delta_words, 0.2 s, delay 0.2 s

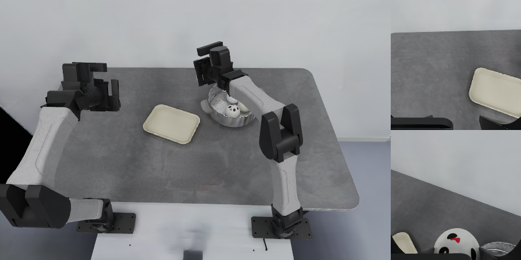R 28 660 725, -38 44 81, 90 -1 43, 59. L -316 606 526, 4 65 76, 100 1 -6, 74. Camera 866, -1 82 57, 100 2 0

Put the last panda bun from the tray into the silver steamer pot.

R right 78 down 84 away 14 tipnear 7 ccw 8 tipright 7 close 5 L right 0
